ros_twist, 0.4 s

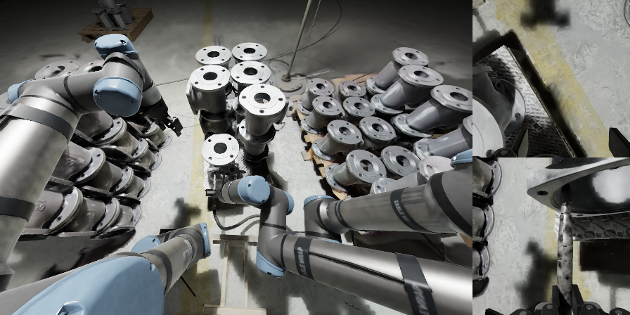R 225 106 347, 16 49 -85, 9 -87 -49, 16. L 453 293 500, -1 0 -100, 40 92 0, 79. Camera 82 -1 962, 47 2 -88, 2 -100 -1

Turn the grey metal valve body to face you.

right_twist: {linear: {x: 0.006, y: -0.064, z: 0.024}, angular: {x: 0.00, y: 0.00, z: 0.00}}
right_gripper: {position: 0.000}
left_twist: {linear: {x: 0.000, y: 0.000, z: 0.000}, angular: {x: 0.00, y: 0.00, z: 0.00}}
left_gripper: {position: 0.079}
